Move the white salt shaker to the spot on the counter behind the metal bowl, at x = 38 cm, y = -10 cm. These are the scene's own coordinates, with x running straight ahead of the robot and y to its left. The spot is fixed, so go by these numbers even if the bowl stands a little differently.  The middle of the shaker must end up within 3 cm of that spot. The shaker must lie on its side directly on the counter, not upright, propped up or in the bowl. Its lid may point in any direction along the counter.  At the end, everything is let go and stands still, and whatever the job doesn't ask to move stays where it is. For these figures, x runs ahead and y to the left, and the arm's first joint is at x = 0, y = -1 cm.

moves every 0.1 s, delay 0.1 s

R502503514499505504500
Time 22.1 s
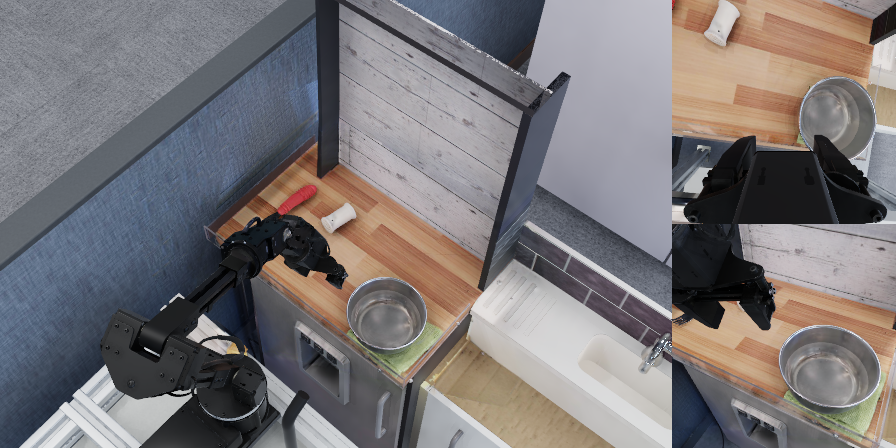C557 R494768400533593516415522549051

R502506531498508508500
R501506523497505507500
R500508523496503506500
R500509531497506508500
R500509531497505507500
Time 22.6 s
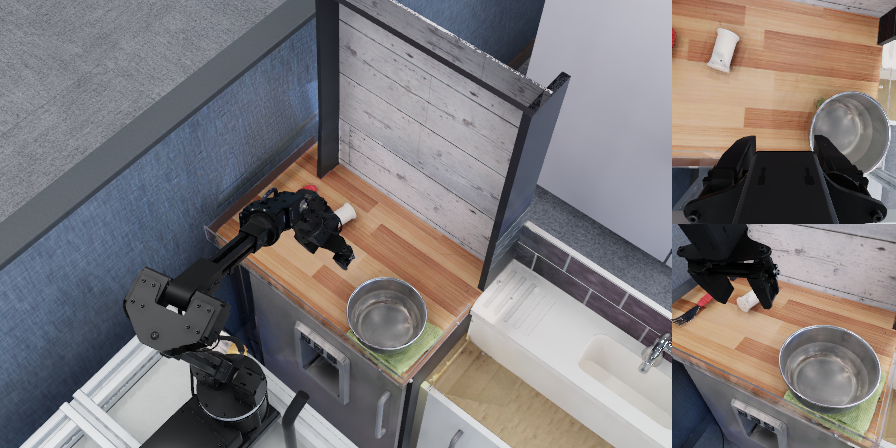C557 R497769412525596512421513561051

R500510531497506507500
R500510535497507508500
R500510531497505507500
R499512532497505508500
R499513535497507509500
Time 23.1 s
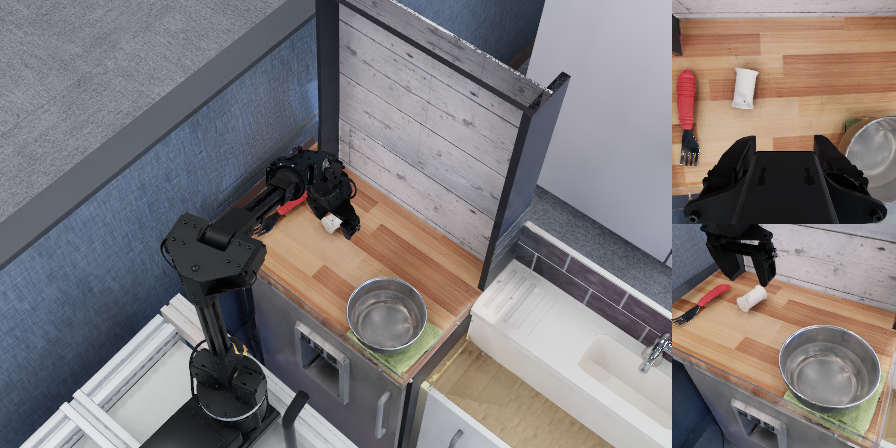C557 R498771427514599506429505570051

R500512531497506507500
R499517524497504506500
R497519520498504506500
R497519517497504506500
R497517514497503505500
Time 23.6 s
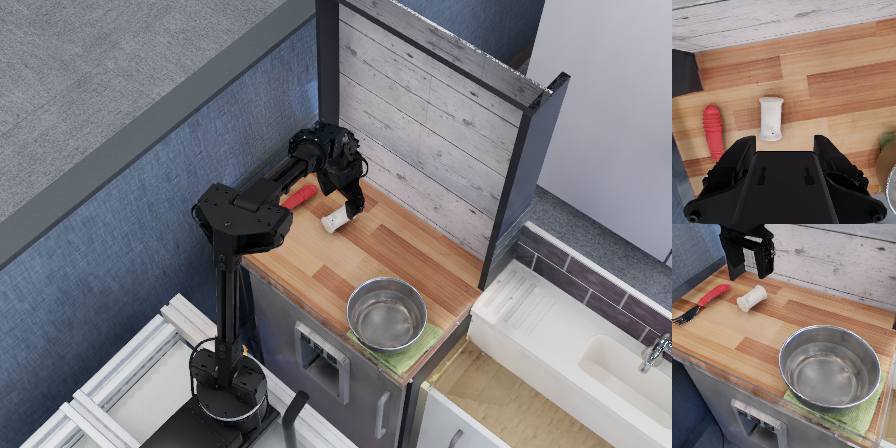C557 R500777438503600503437500578051

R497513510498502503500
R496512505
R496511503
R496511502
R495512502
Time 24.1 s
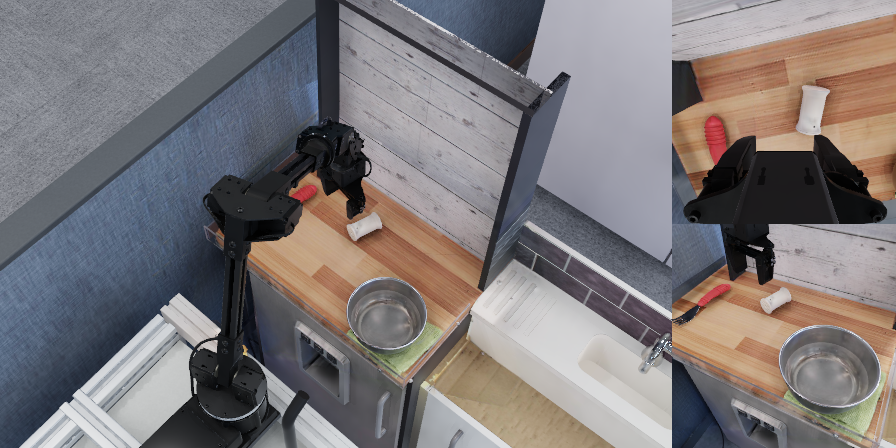C557 R500781440501600500440500580051

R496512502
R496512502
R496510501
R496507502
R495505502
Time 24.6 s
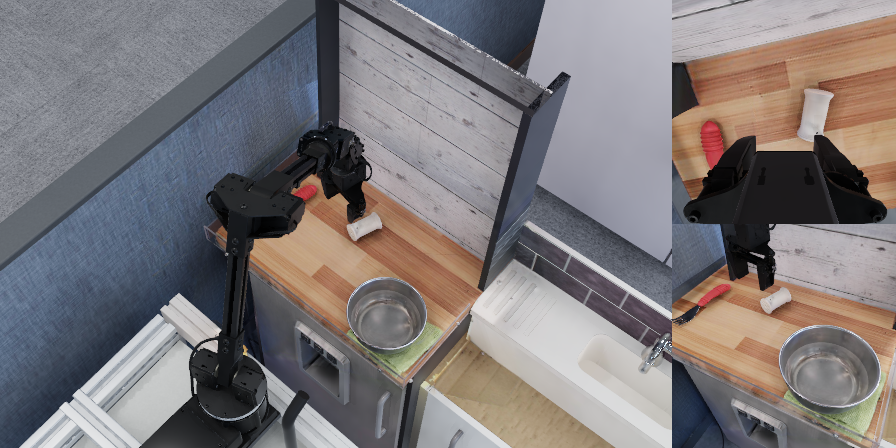C557 R500784440501600501440500580051

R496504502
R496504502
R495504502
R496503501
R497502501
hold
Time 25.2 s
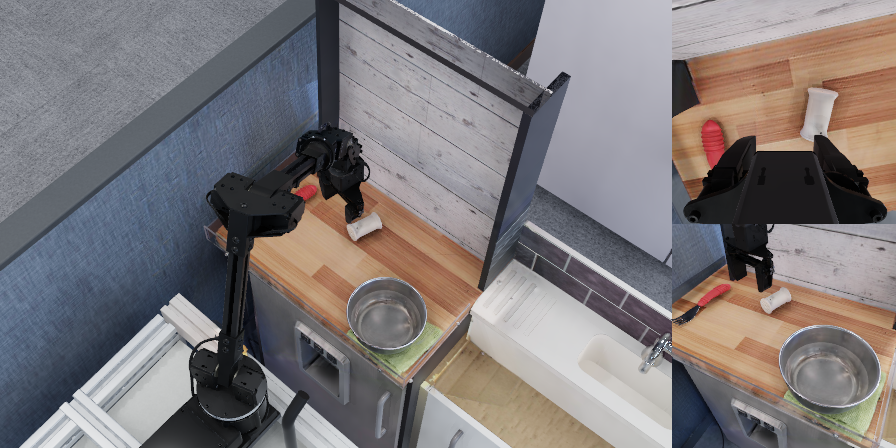C557 R499785441501600500439500579051

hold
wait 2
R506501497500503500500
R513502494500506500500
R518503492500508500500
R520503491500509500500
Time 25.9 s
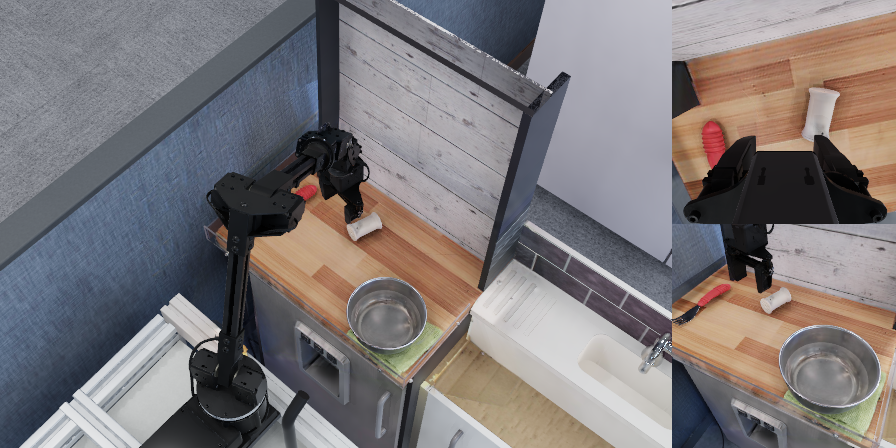C557 R500786441500600501442500581051

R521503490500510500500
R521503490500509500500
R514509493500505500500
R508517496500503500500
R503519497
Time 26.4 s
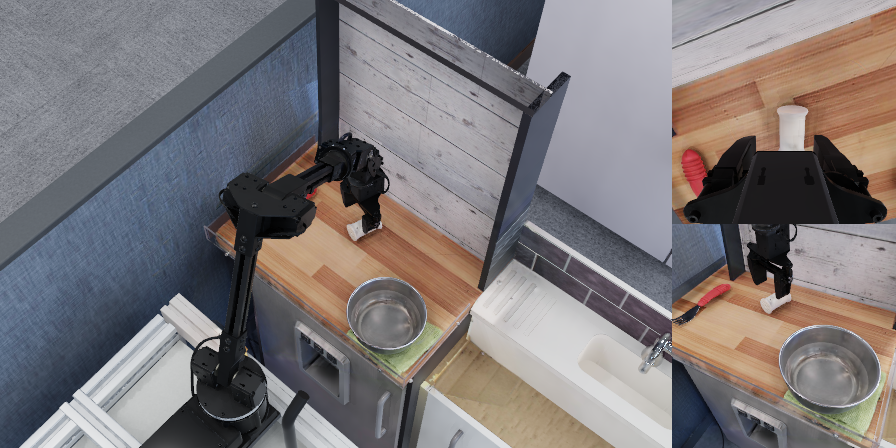C557 R507788438501600502450499587051

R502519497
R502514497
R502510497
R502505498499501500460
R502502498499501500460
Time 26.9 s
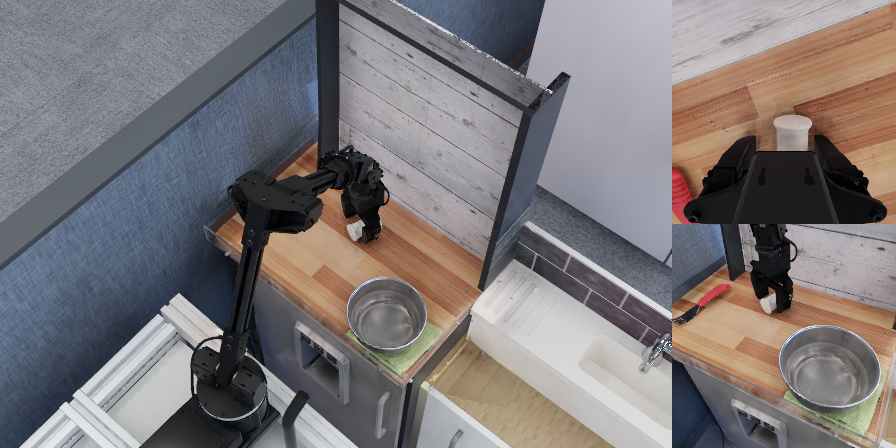C557 R507795438501600501451499587044

R503500498500501500462
R503499499500500500475
R503499498500500500475
R502500499500501500475
R502491499
R501482499
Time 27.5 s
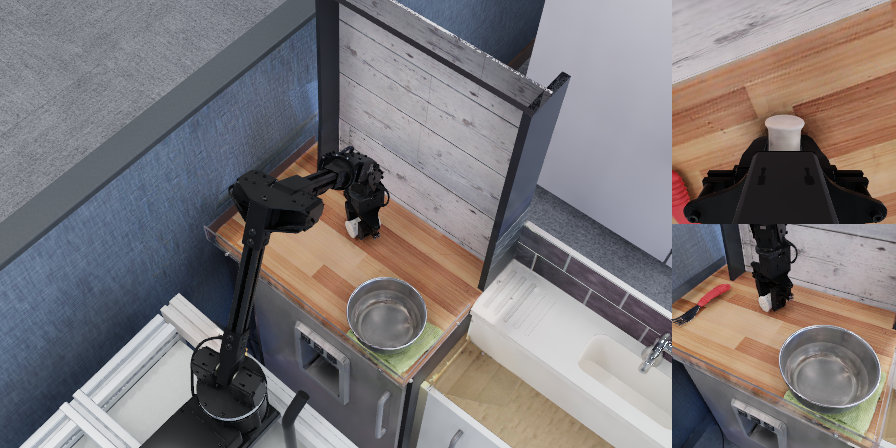C557 R507796438500600501451500587025

R502474499
R504466499
R510465498
R514467495
R510479496
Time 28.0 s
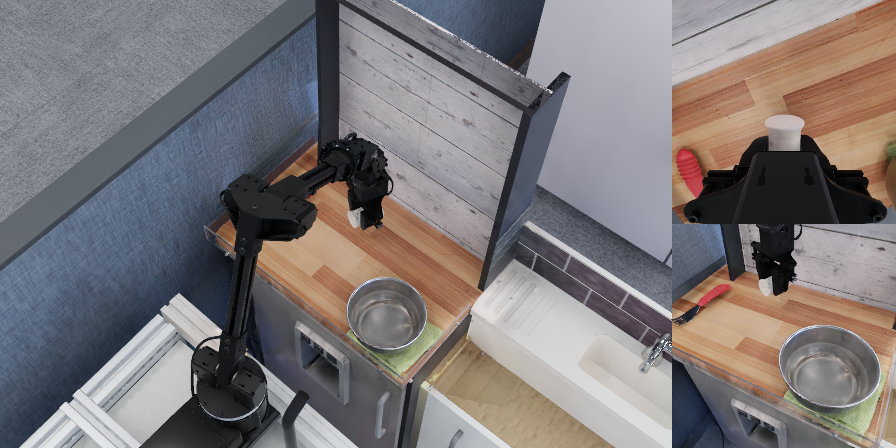C557 R509783435500600499452501588025

R505490499
R501496501
R500496501
R500496501
R500497501
R500497501
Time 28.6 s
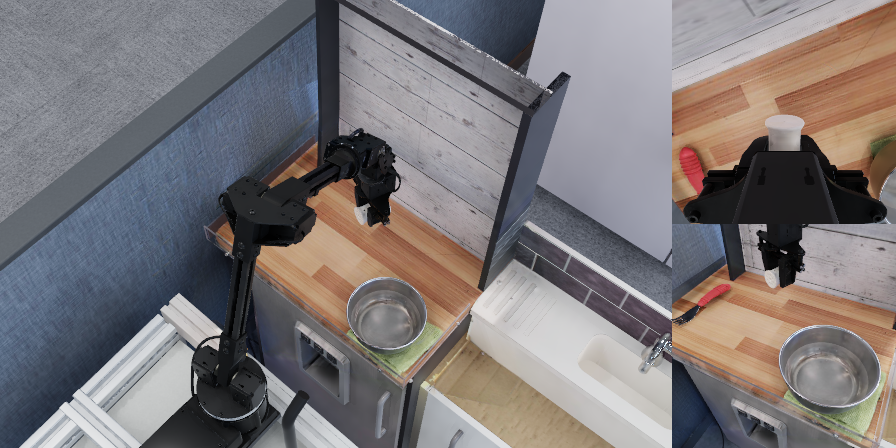C557 R511781435500600500453500588025

R500498500
hold
hold
hold
R512500493
R523500485
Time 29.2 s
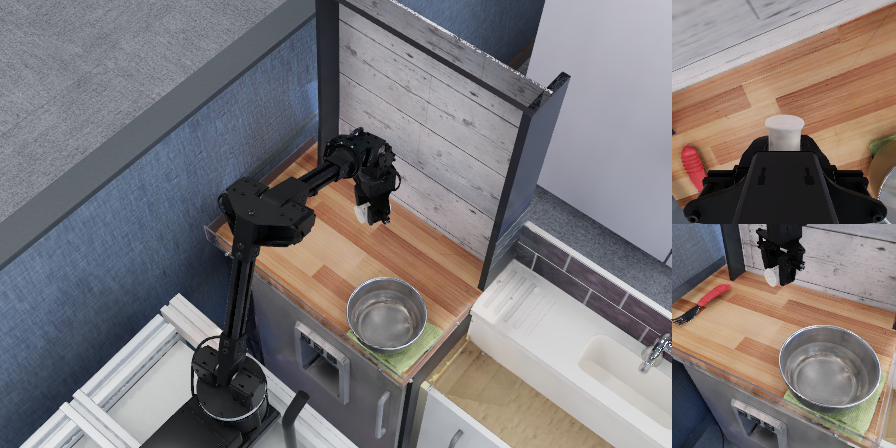C557 R511781435500600500451500587025

R532501479
R534502477
R522503484
R522504484
R526506482
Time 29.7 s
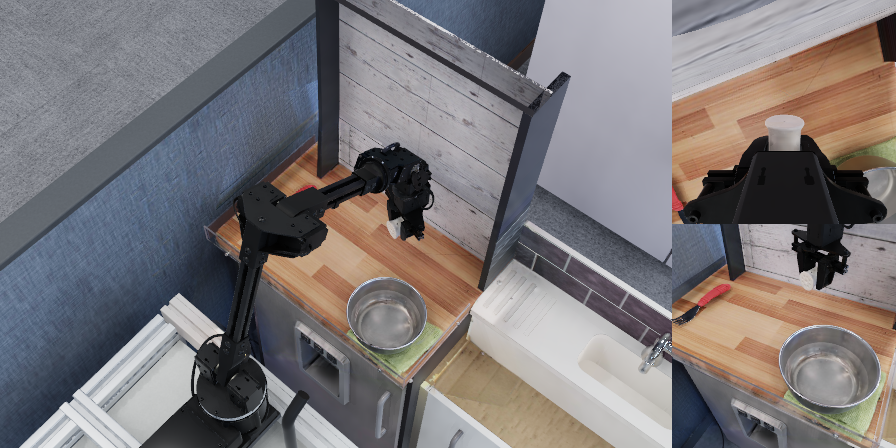C557 R524779427502600502452499588025

R520506486
R521511483
R525516482
R519514486
R516521487
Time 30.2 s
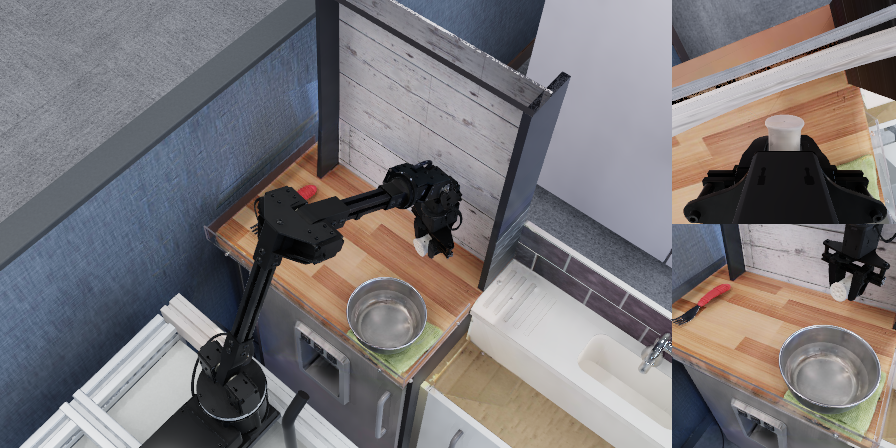C557 R535783418500600500452500588025

R515529488
R511524492
R506521493
R503521497
R501519498
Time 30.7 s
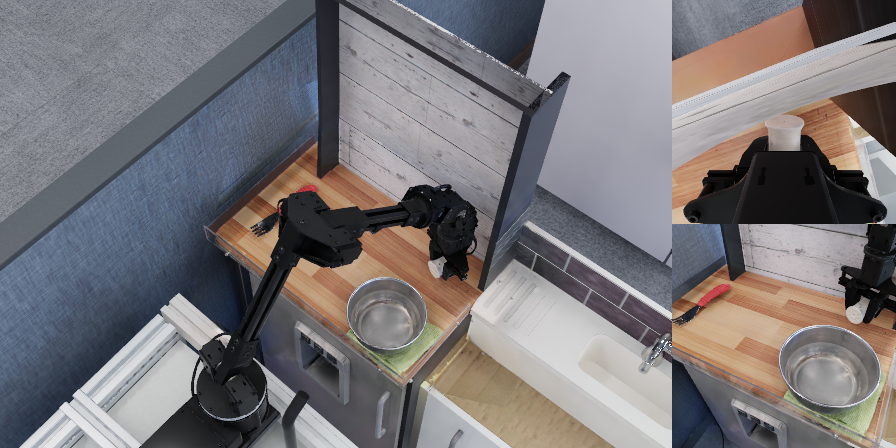C557 R540792416501600501452500588025

R500515498
R500510499499500501517
R499506499500500501517
R499505499500500500514
R500504499
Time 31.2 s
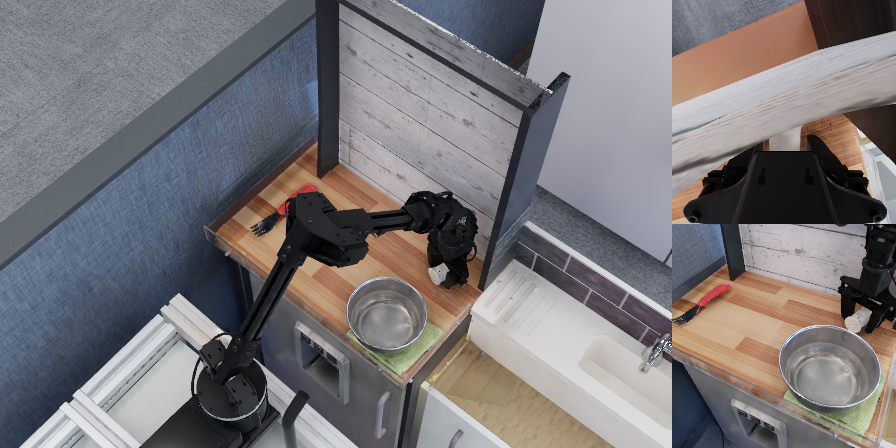C557 R540795416500600501452500588040

R500503499
R500503498
R500503499
R500492499499500501510
R500480499500500501510
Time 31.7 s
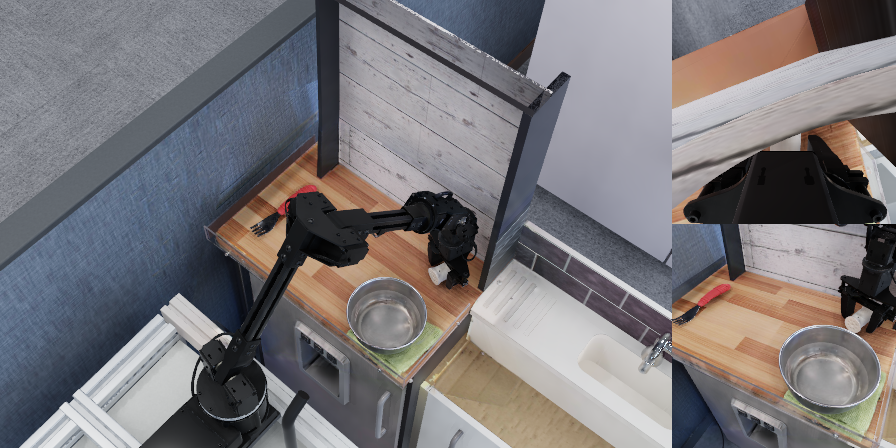C557 R540795416501600501452500588045

R498462499500500500505
R498447499
R491440497502500497500
R482440495
R487462497
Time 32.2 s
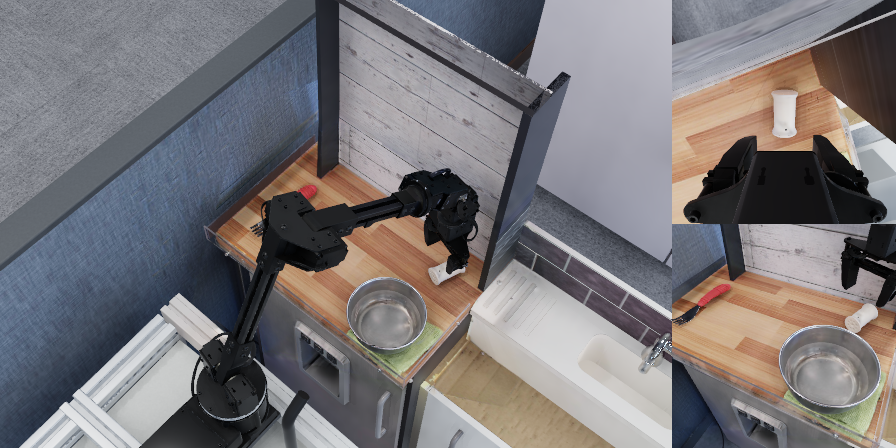C557 R536773414500600501452499588050

R495485500
R497497500
R497499500
R498499500
R498499500
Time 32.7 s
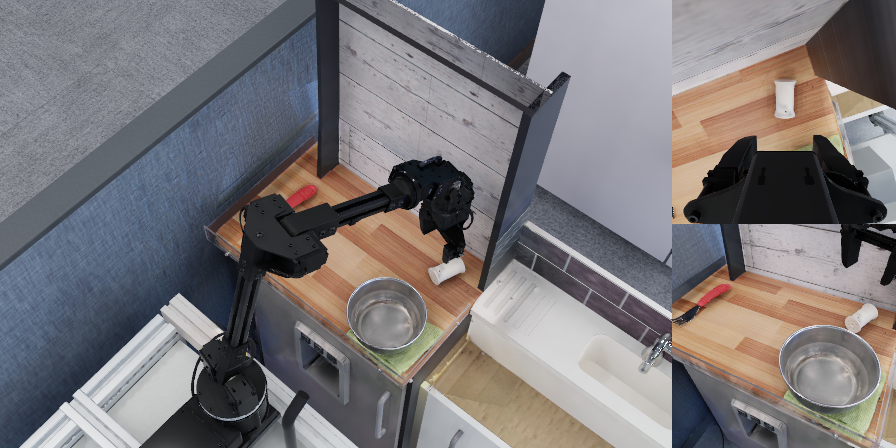C557 R536769413502600502452499588050

hold
hold
hold
hold
hold
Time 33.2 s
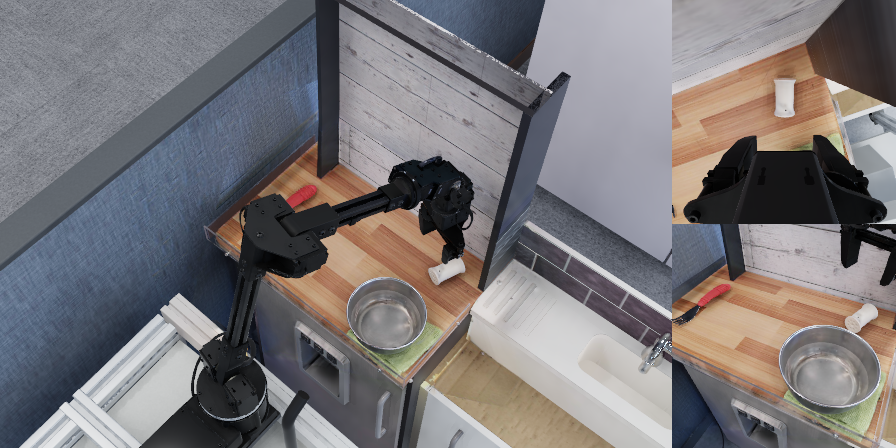C557 R535769413501600502452499588050

hold
hold
hold
hold
hold
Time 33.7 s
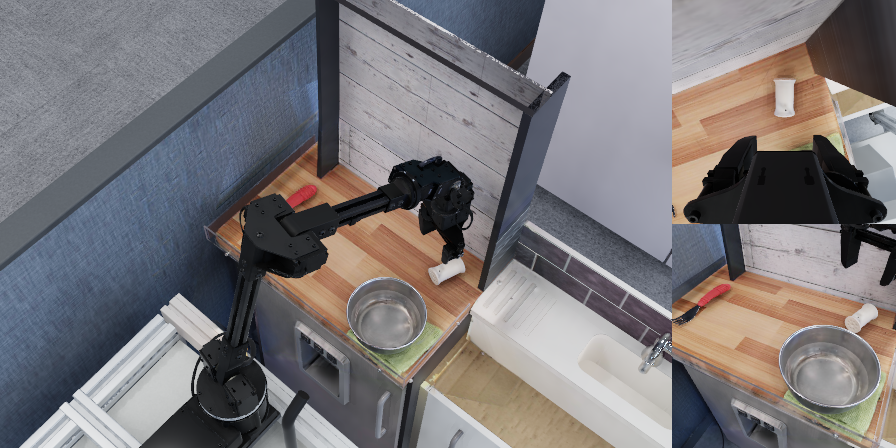C557 R535769413501600502452499588050

hold
hold
hold
hold
hold
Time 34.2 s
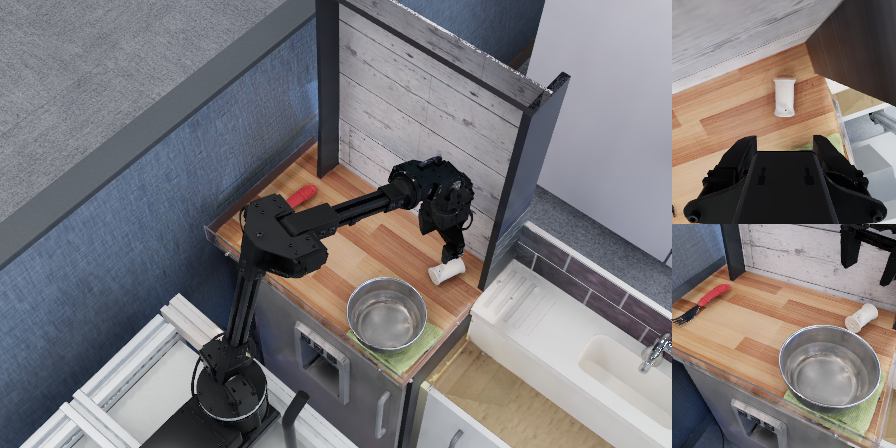C557 R535769413501600502452499588050

done
